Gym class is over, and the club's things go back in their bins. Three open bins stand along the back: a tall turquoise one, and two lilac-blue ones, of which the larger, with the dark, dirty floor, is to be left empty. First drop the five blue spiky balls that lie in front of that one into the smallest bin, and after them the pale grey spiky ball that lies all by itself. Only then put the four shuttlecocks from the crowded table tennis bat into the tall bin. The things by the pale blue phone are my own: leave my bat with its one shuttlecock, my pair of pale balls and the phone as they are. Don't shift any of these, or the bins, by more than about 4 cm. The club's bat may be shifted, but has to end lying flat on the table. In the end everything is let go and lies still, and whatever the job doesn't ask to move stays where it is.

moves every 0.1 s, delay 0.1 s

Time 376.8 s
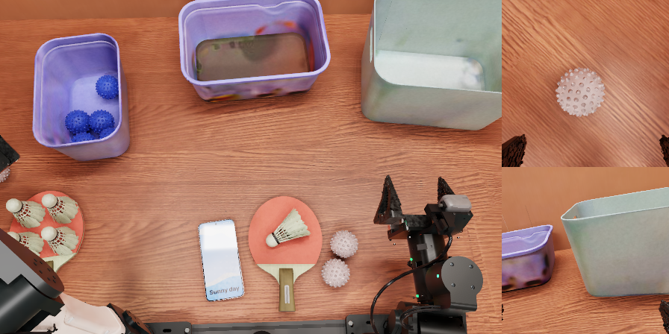C570 R573676310497502600599516502093 L373697323467587536571498570081

L498511496497501499500
L499509498497501500500
L499508498
L499508498
L499507498
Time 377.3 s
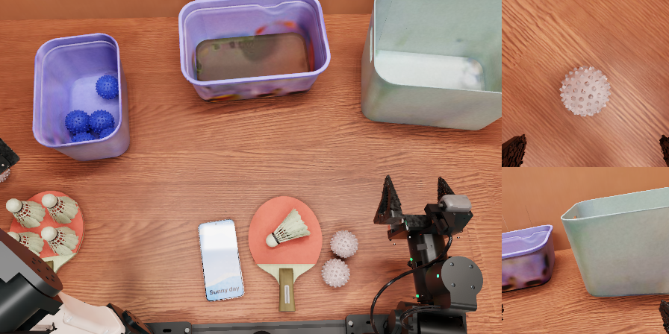C570 R573676310497502600599516502093 L372698322467588535571499571082

L499506499
L500504499
hold
hold
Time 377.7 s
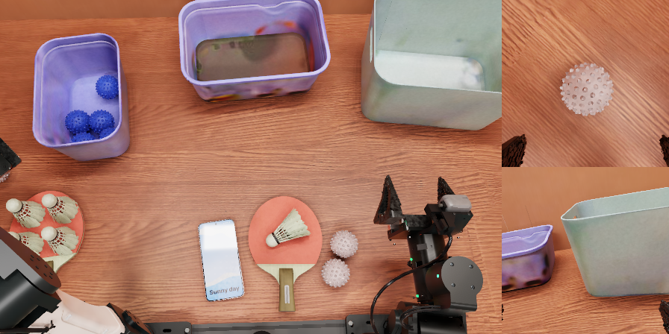C570 R573676310497502600599516502093 L372700322467588534571500570082

hold
L494512504
L489525507
L488533508
